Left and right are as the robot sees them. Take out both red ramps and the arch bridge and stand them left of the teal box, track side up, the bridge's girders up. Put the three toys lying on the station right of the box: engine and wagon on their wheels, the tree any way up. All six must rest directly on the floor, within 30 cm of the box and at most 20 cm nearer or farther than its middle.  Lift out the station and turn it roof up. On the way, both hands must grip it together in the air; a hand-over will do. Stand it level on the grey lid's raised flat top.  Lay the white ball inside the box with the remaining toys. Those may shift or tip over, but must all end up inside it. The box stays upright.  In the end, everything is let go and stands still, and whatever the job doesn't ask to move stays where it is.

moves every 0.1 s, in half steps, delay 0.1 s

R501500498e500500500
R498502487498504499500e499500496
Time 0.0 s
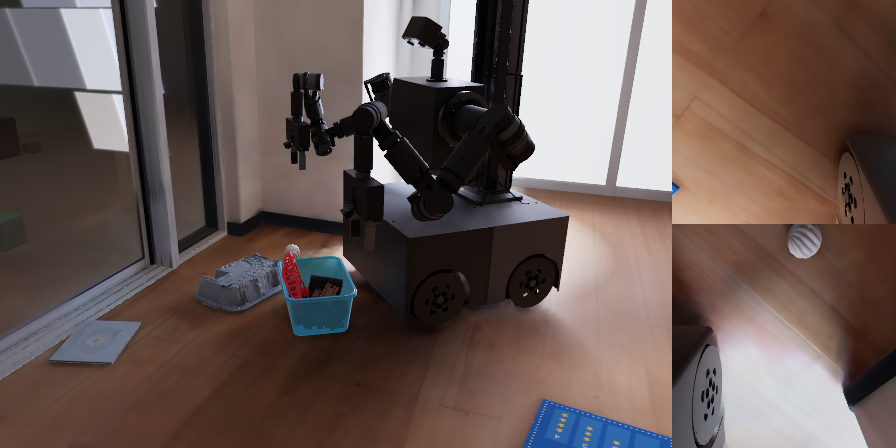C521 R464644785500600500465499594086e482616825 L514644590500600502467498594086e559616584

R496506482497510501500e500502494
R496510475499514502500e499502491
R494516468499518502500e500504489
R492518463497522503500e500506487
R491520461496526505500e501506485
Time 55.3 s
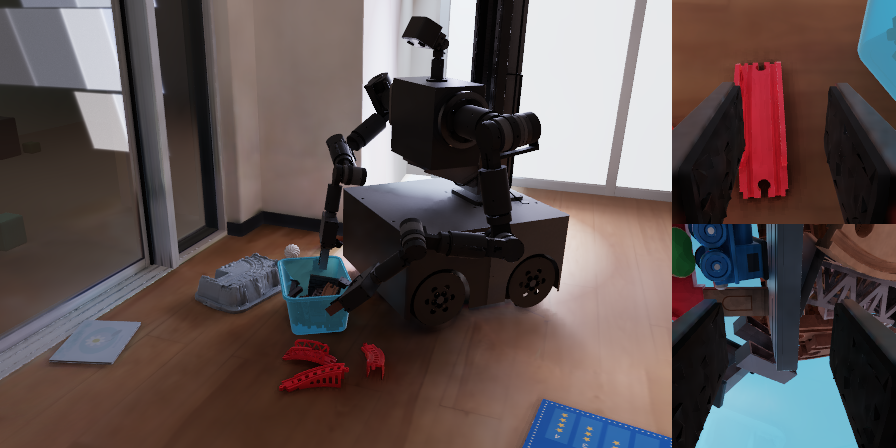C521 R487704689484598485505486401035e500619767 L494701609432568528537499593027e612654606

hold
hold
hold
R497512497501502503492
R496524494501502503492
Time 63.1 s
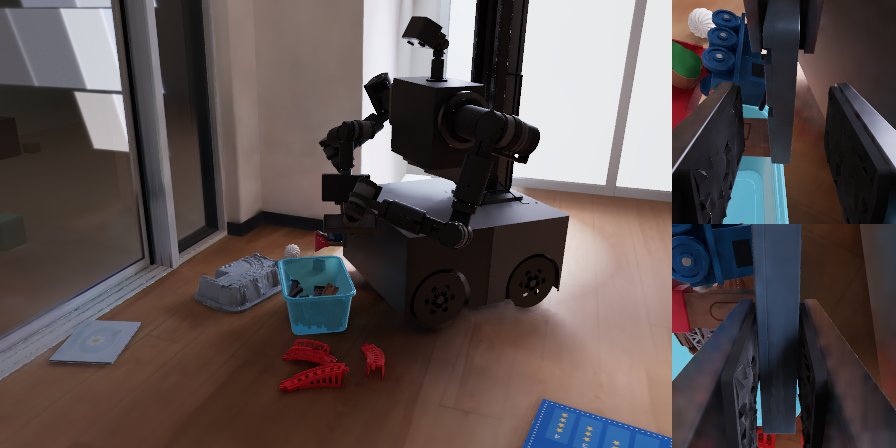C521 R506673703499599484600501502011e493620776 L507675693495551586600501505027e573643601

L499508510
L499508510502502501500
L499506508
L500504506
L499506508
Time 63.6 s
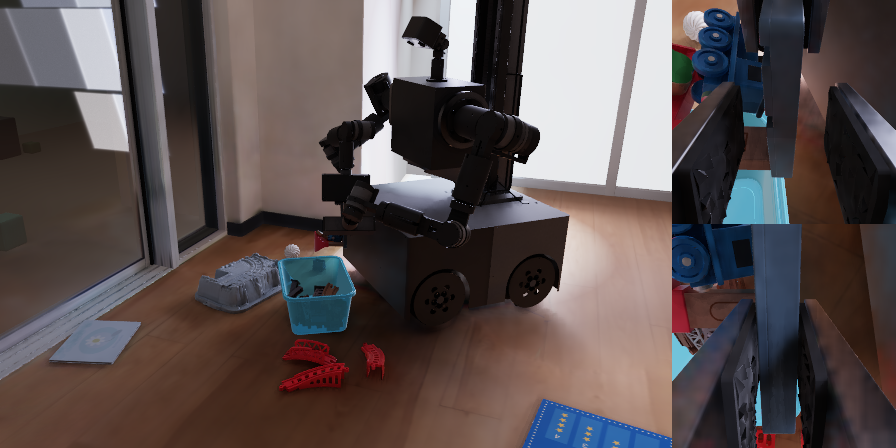C521 R506673703499599484600501502011e493620776 L507677695496550587600502503027e572643603

L497504508
L498504506502502501500
L499504504
L501502504
L501502504
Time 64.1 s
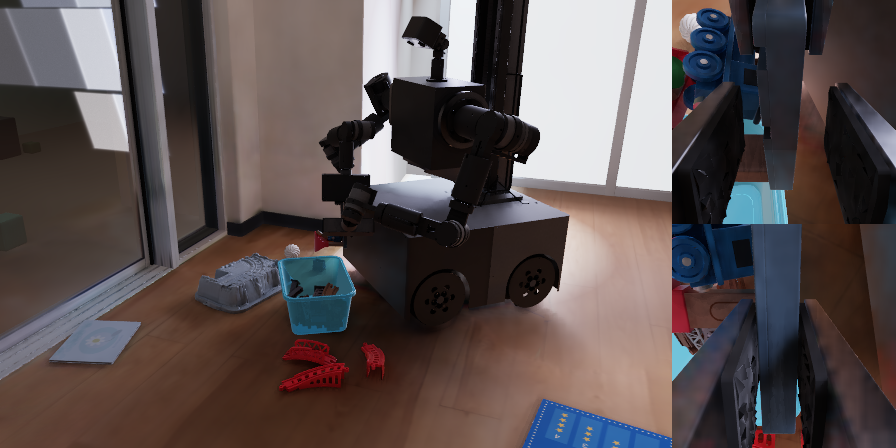C521 R506673703499599484600501502011e493620776 L507678697497549587600502502027e571644605

L499504504
L499504504
L499502504
L501502504502500501500
L501502504
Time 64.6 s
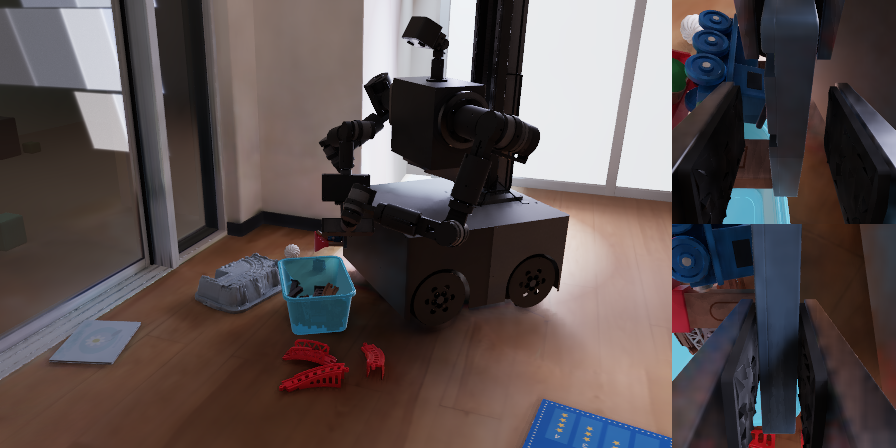C521 R506673703499599484600501502011e493620776 L506679698497549587600502502027e571644605

L499504502
L499504502
L501502504
L501502504502502501500
hold
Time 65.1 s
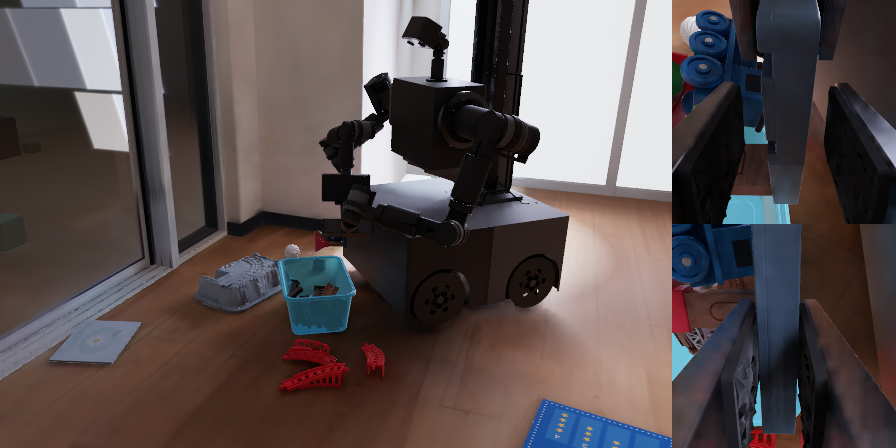C521 R506673703499599484600501502011e493620776 L506679699497548588600502502027e571644606

L499500502500500500472
L500500500500500500472
L500500500500500500489
L498500499499500502490
L500500500499500502490
hold
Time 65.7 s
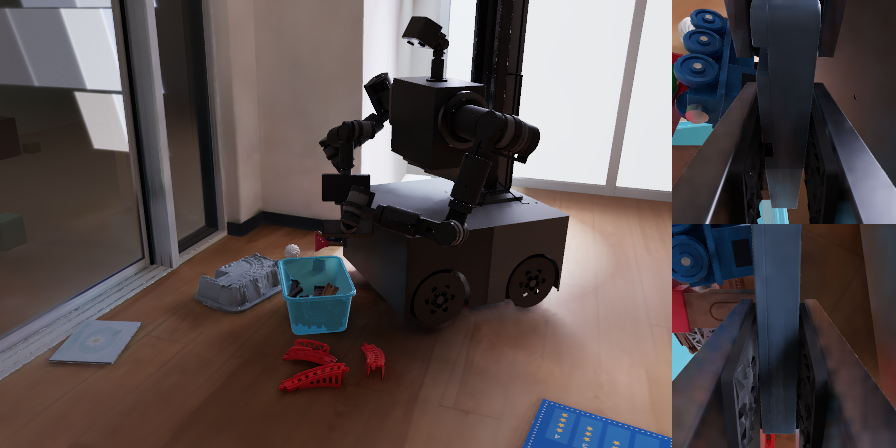C521 R506673703499599484600501502011e493620776 L506680699497548588600502502011e571644607

hold
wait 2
R500500500500500500530
R500500500500500500530
R500500500500500500515
hold
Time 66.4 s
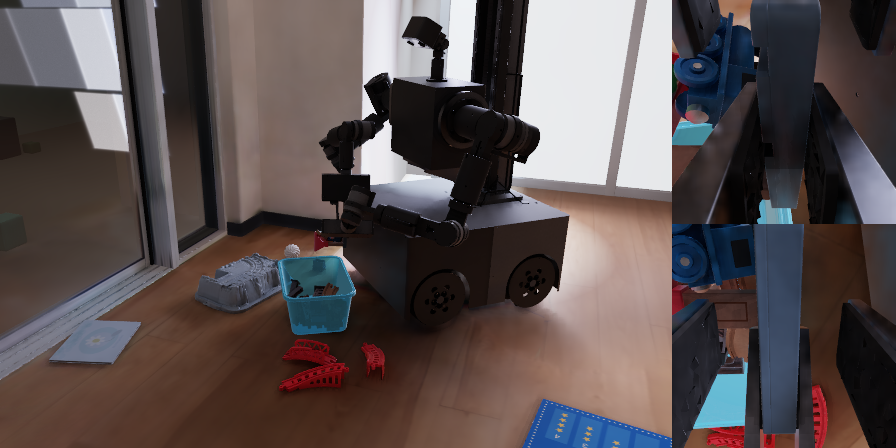C521 R506673703499599484600501502040e493620776 L506680699497548588600504501011e571644606

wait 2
R501476504500500500509
R501452509500500500509
R501444509500500500511
R499442508500500500509
R499468504e504494489
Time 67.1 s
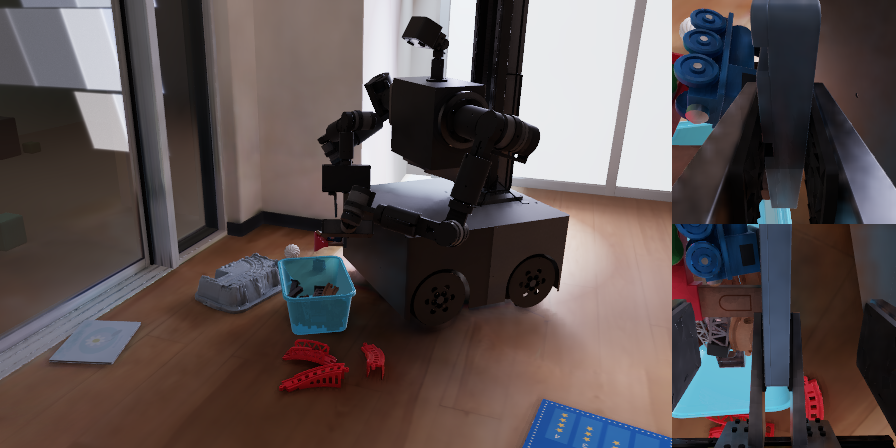C521 R506664705499599485600501502056e492617775 L506680699497548588600503501011e571644606

R500492500e508506494
hold
hold
hold
R500502500500504500500e500500500
R496502501501512498500e499500502
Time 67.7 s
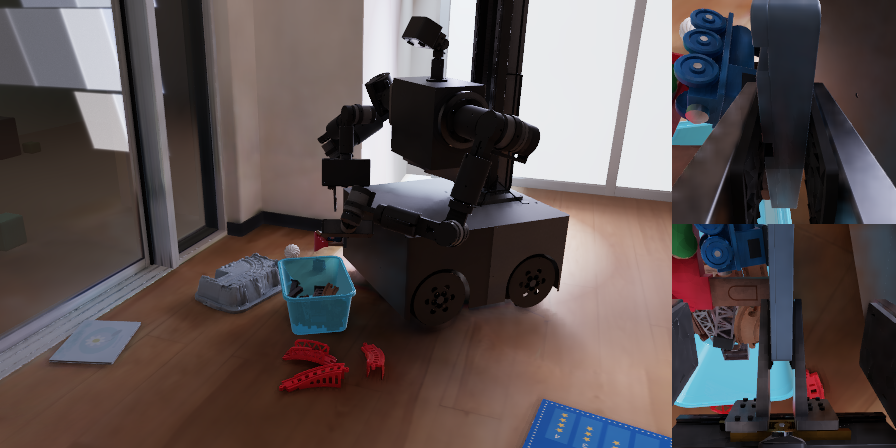C521 R506661705499599484600501501058e492616774 L506680699497548588600503502011e571644606

R489504500500524494500e499502504
R484506503501536490500e497502508
R480508503502544488500e495502507
R476508502503550486500e495502509
R473510503503558486500e494504511
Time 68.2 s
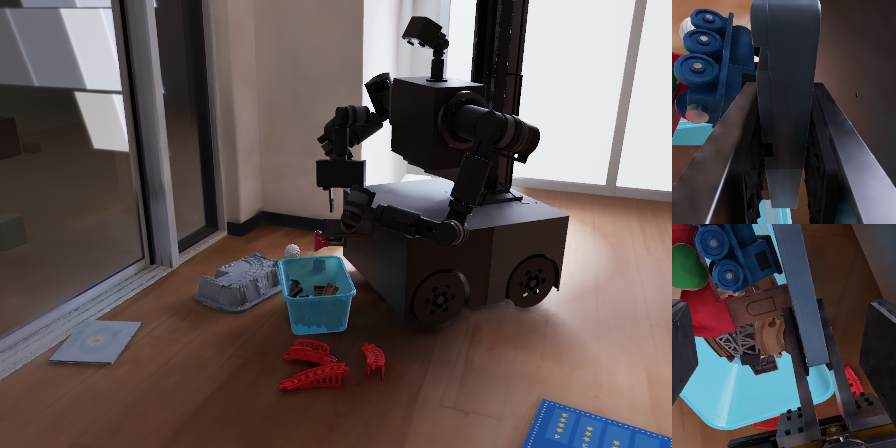C521 R502662706502599486596494472058e492617775 L506680699497548588600503502011e571644606

R473512505503564484500e495504515
R470512506504564482500e495504515
R469510508504564482500e495504515
R471512509504564482500e495506515
R472512507506562483500e495504513
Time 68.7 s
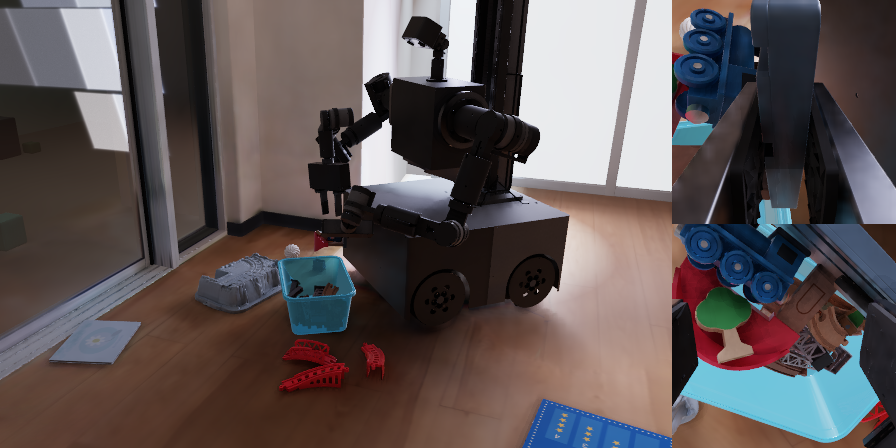C521 R494666707510598486555483418058e490618779 L506680699497548588600503502011e571644606

R474512508506560483500e496502511
R476510507505554487500e495504513
R478508507504546489500e497502509
R483508507504538489500e497502508
R488506504505528491500e499500504
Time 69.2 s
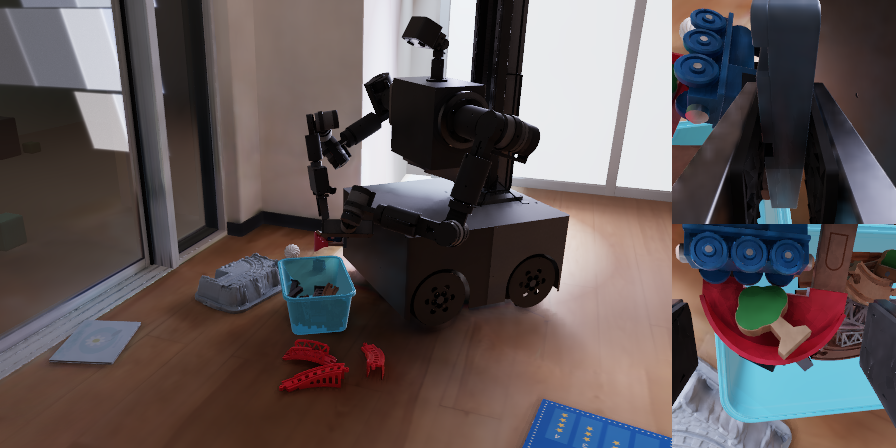C521 R488668709515598484512482402058e489618781 L506680699497548588600503502011e571644606

R492504504504516495500e499500502
Re499500502
hold
hold
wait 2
R501510496
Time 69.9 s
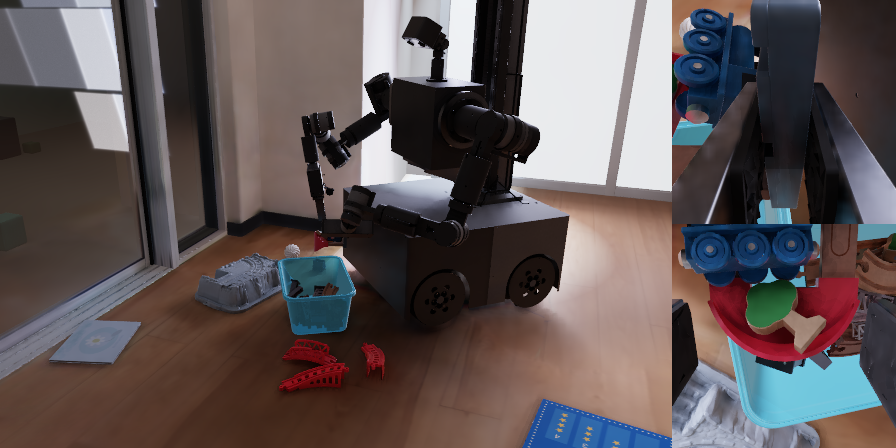C521 R487669710517597485502484401058e489619782 L506680699497548588600503502011e571644606

R501522492499500502500
R501528492
R503526492499498502500
R503526492
R502518494
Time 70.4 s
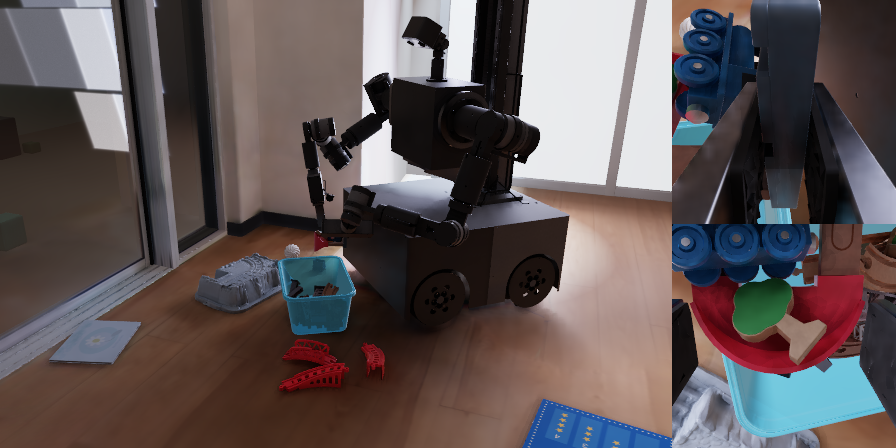C521 R487675708516597484501484401058e490621782 L506680699497548588600503502011e571644606

R501518496
R504524495
R506526496
R504522495
R503512499499500502495
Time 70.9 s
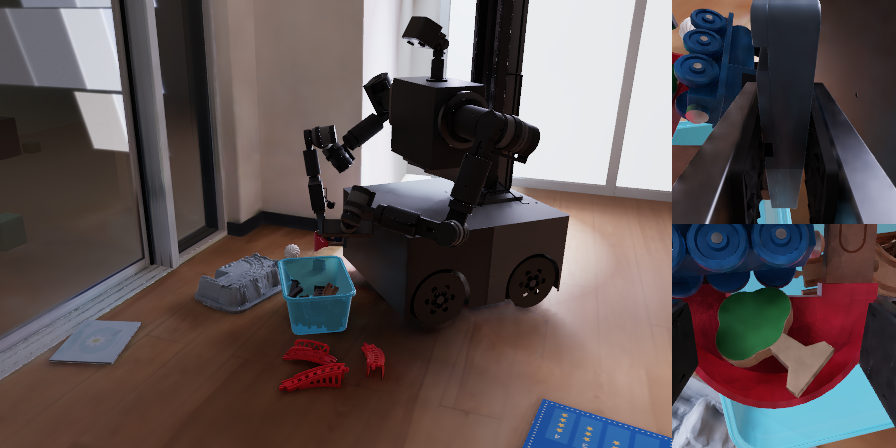C521 R488681707516597484501484401058e492623782 L506680699497548588600503502011e571644606

R500502500499500502495
R500500500500500500494
R500500500500500500494
R500500500500500500494
R500500500500500500494
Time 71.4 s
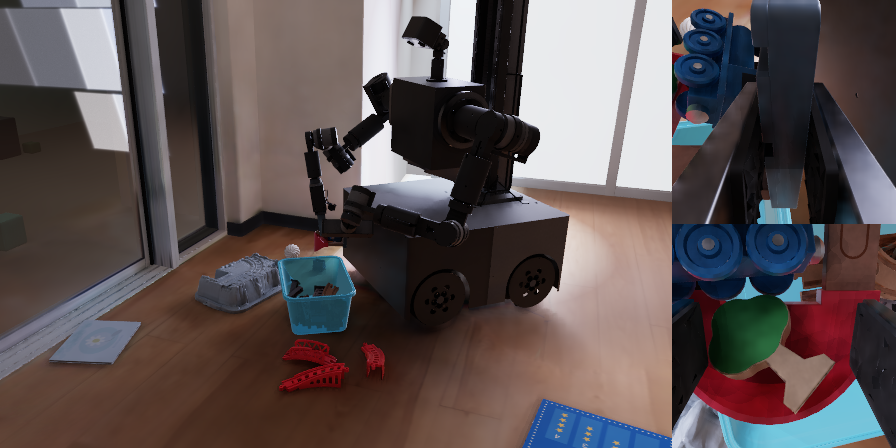C521 R488681706515597484502483401048e493624782 L506680699497548588600503502011e571644606

R500500500500500500494
R500500500500500500494
R500500500500500500494
R500500500500500500495
R500500500500500500495
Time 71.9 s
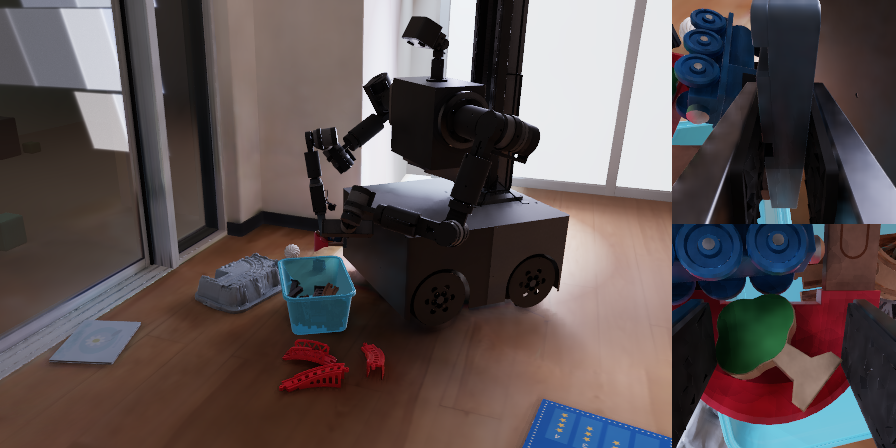C521 R488681706515597484502483401044e492623782 L506680699497548588600503502011e571644606

R500460513500500500507
R499420527
R499422557
R499436580
R496444590
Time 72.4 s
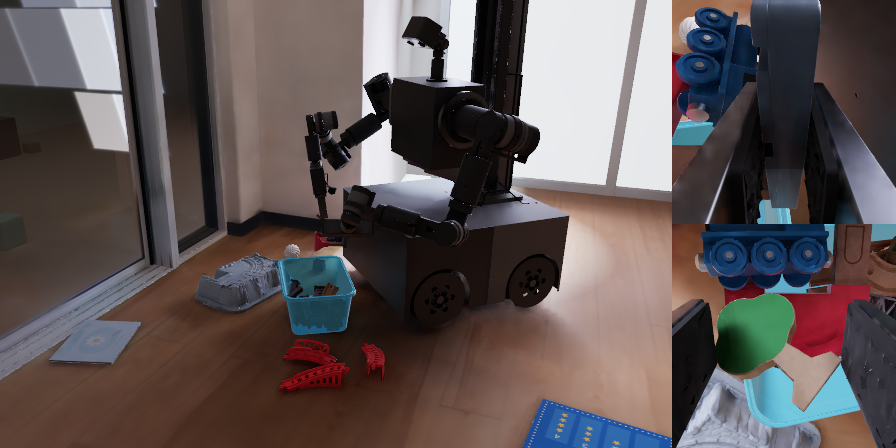C521 R489667715515597483503483402044e489621786 L506680699497548588600503501011e571644606

R496442590e494514542
R497468552e502512518
R500494513
hold
hold
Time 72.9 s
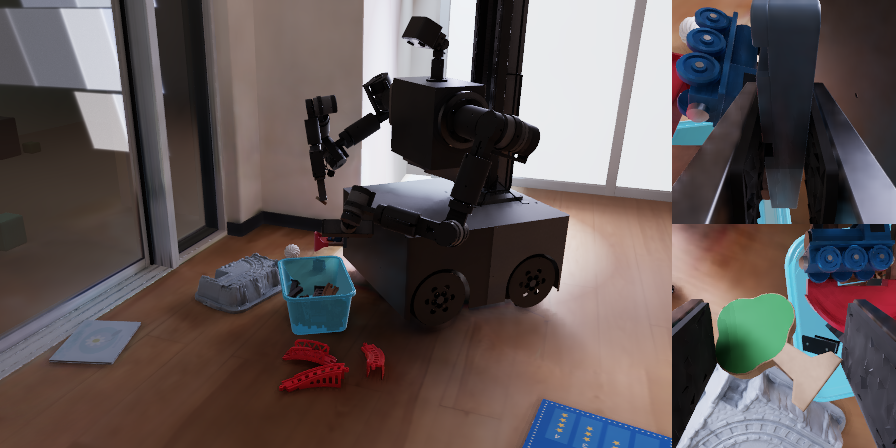C521 R488659729515598484502483401044e487623795 L506680699497548588600503501011e571644606

hold
R496514499503504499500e501502503
R480554495505516498500e504510512
R462606499511530500500e512522526
R445654517516538503500e518532534
R436684543519538511500e521536542
R431702575522536516500e524536545
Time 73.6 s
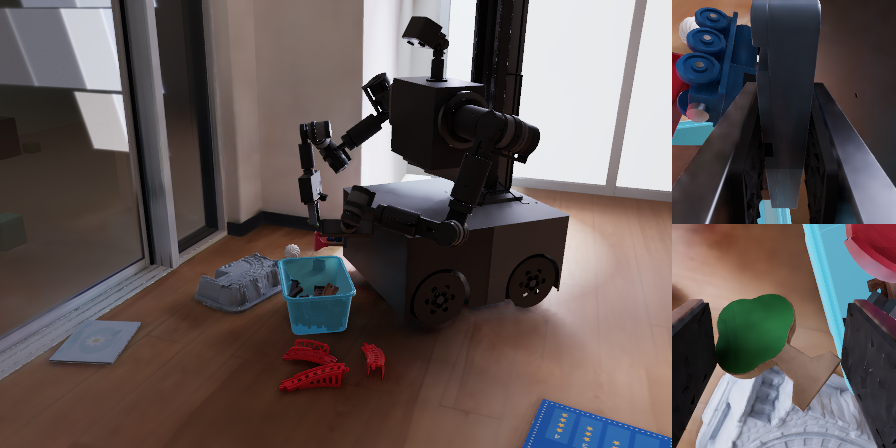C521 R477690732509599491476494403044e491629800 L506680699497548588600503501011e571644606

R435696600523528519500e527534544
R449668609523518519500e525530537
R463626593517510517500e522522529
R480574563511504510500e514514520
R493526525e505506510
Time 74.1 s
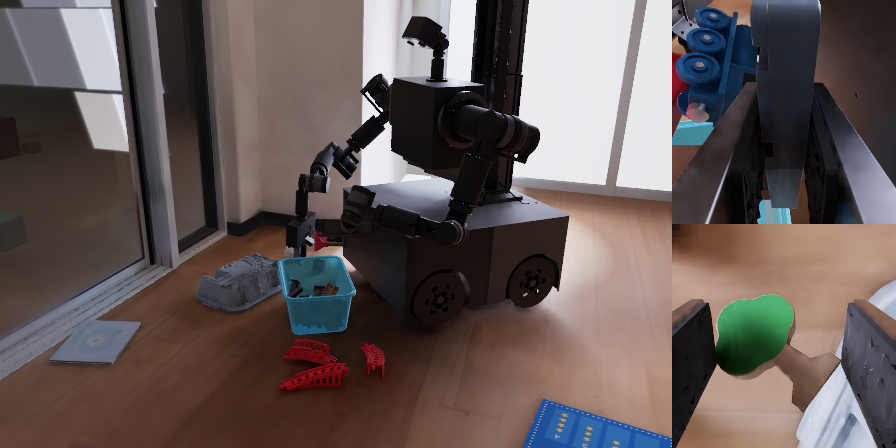C521 R465730756494599509461506408044e496636809 L506680699497548588600503501011e571644606

R499504504
hold
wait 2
R500510500
R500520500
R499524502
